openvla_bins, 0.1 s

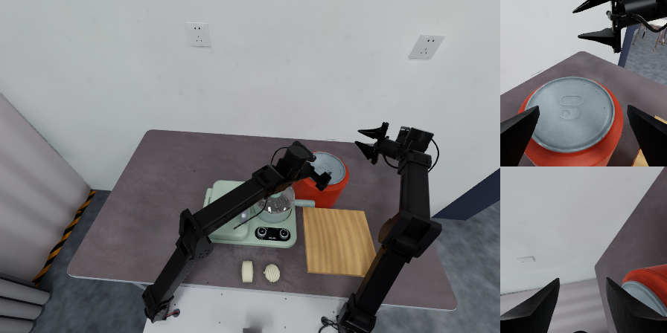R 411 -110 843, -63 -44 64, 10 77 62, 47. L 237 -2 771, 77 -17 62, 57 63 -53, 88. Camera 877, 1 -63 -77

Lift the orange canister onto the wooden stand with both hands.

128 134 138 128 126 127 161 124 134 132 124 123 131 255
